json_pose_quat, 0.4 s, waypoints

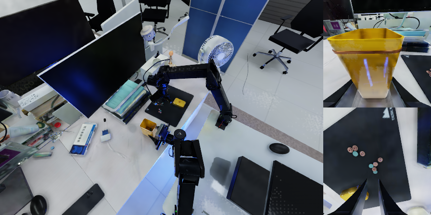R 411 -188 43, -2 -1 -100, 93 -35 -2, 23. L 343 42 38, 98 12 -15, 12 -99 0, 58. Camera 153 222 735, 29 -44 -85, -83 -55 0
{"right": {"position": [0.411, -0.188, 0.043], "rotation": [0.003, -0.823, -0.568, 0.011], "gripper": 0.023}, "left": {"position": [0.343, 0.042, 0.038], "rotation": [0.042, -0.756, -0.046, -0.652], "gripper": 0.058}}

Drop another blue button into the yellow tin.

{"right": {"position": [0.413, -0.189, 0.019], "rotation": [0.006, -0.809, -0.588, 0.014]}, "left": {"position": [0.341, 0.041, 0.032], "rotation": [0.041, -0.760, -0.029, -0.647], "gripper": 0.018}}
